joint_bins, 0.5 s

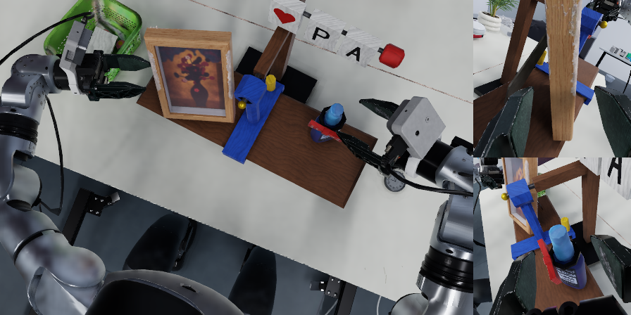R joints -77 -72 44 24 58 20 71, 346 -125 251, 26 88 -40, 96 -28 2, 51. L joints -42 68 -26 39 -74 17 -85, 316 197 173, 34 -94 4, -87 -30 40, 49. Camera 133 -37 833, 18 7 -98, 37 -93 0

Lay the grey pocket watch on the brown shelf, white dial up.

187 92 120 104 146 100 100 185 132 132 132 137 130 126 120 155
